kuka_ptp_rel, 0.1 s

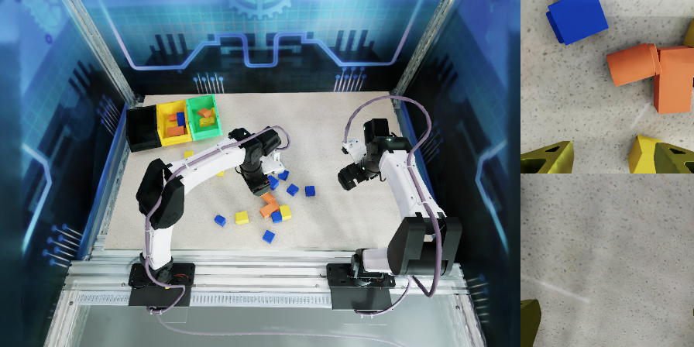R joints -1 78 64 -61 1 -29, 279 -311 150, 24 -1 -97, 46 -88 12, 88. L joints -46 114 95 -67 3 15, 269 11 110, 2 -9 -100, -88 -48 3, 44. Camera -159 -27 943, 49 3 -87, 1 -100 -3

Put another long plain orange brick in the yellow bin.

R: GRIP(88.3)
L: PTP_REL {A1 -2.07, A2 0.40, A3 -1.51, A4 1.66, A5 -0.14, A6 -2.05}
L: GRIP(41.5)
